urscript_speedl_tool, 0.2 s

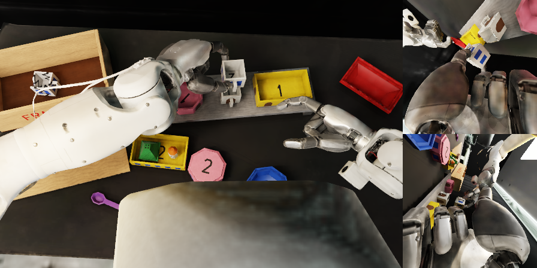R 174 645 209, -96 26 -10, -4 -47 -88, 89, tips -68 -39 201, -69 -144 201, -28 -75 100, -8 -78 93, 10 -86 82. L 49 629 331, 62 78 6, -9 -1 100, 44, tips -50 70 197, -49 124 198, -26 77 97, -6 79 93, 13 86 84. Camera 783, 0 96 30, 100 0 0

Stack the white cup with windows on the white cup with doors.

speedl(in_tool([0.004, 0.031, -0.019, -0.03, 1.13, -1.15]), a=5) # right
rq_move(8) # right
set_thumb([0.000, 0.000, 0.000]) # right
set_index([0.000, 0.000, 0.000]) # right
set_middle([0.000, 0.000, 0.000]) # right
set_ring([0.000, 0.000, 0.000]) # right
set_little([0.000, 0.000, 0.000]) # right
speedl(in_tool([0.067, -0.001, 0.077, 0.02, 0.02, -0.03]), a=5) # left
rq_move(255) # left
set_thumb([0.000, 0.000, 0.000]) # left
set_index([0.000, 0.000, 0.000]) # left
set_middle([0.000, 0.000, 0.000]) # left
set_ring([0.000, 0.000, 0.000]) # left
set_little([0.000, 0.000, 0.000]) # left
